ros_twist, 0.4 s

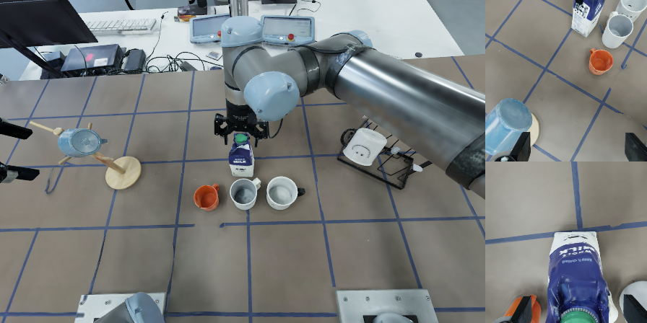R 526 10 162, -17 6 -98, -11 -99 -4, 85. L 385 356 403, 17 -29 -94, -86 -51 0, 87. Camera 224 -15 697, 41 4 -91, -2 -100 -5

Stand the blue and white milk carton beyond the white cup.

right_twist: {linear: {x: 0.024, y: -0.044, z: 0.181}, angular: {x: 0.00, y: 0.00, z: 0.00}}
right_gripper: {position: 0.087}
left_twist: {linear: {x: 0.000, y: 0.000, z: 0.000}, angular: {x: 0.00, y: 0.00, z: 0.00}}
left_gripper: {position: 0.087}
